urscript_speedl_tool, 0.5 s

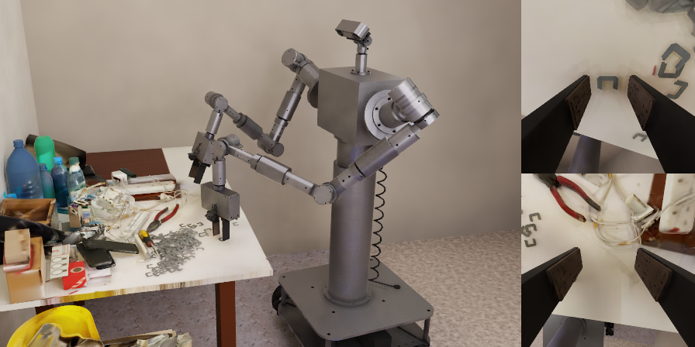R -248 731 1960, -34 93 -14, -38 0 93, 61. L -131 816 1652, 1 100 1, -67 0 74, 41. Camera 839, 0 34 94, 100 0 0

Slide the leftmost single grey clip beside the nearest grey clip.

speedl(in_tool([0.000, 0.000, 0.000, 0.00, 0.00, 0.00]), a=5) # right
rq_move(59) # right
speedl(in_tool([0.002, -0.001, 0.012, 0.00, 0.00, 0.00]), a=5) # left
rq_move(120) # left
